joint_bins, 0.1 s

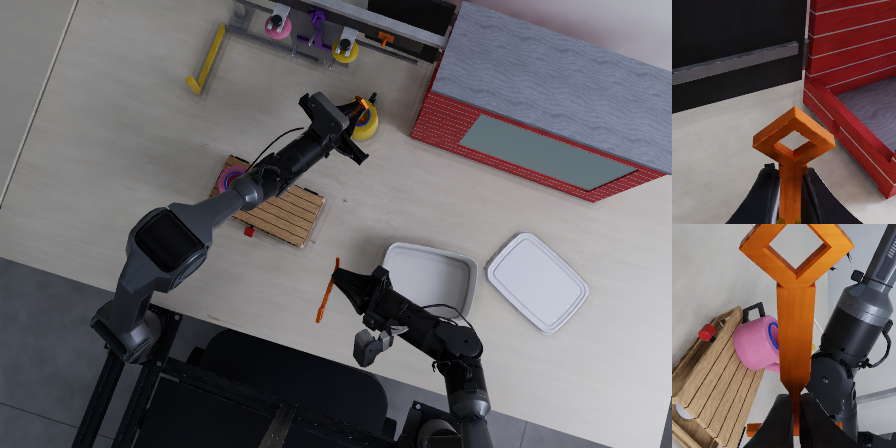R joints 22 77 -33 -81 -53 -11, 215 -29 233, 22 93 -29, 49 15 86, 4. L joints -25 125 -72 4 -27 -3, 527 50 116, 84 -41 -35, -44 -90 0, 12. Camera 180 -35 1232, 12 4 -99, 34 -94 0

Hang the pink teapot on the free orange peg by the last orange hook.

128 128 128 128 128 128 0 129 123 125 135 136 121 0
